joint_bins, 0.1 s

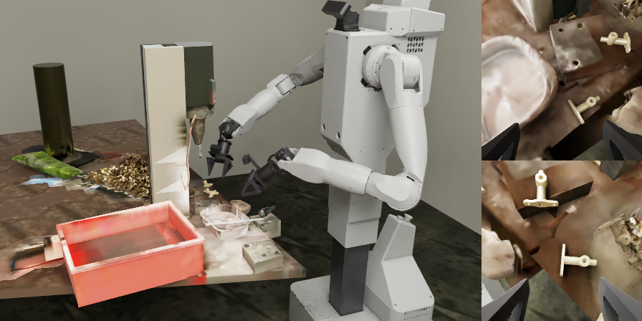R joints -16 -63 44 101 -37 -29 23, 534 -273 81, 41 48 -78, 78 -62 4, 60. L joints 7 30 -43 -114 44 47 -27, 498 2 115, 64 -37 -67, -49 -87 0, 70. Torso joints -226. Base. Head -6 56. Camera 1099 1685 888, -31 -89 -34, -94 33 0

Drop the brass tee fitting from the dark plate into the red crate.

133 123 124 130 121 132 123 174 132 127 126 130 128 127 126 201 128 128 128 128 128 128
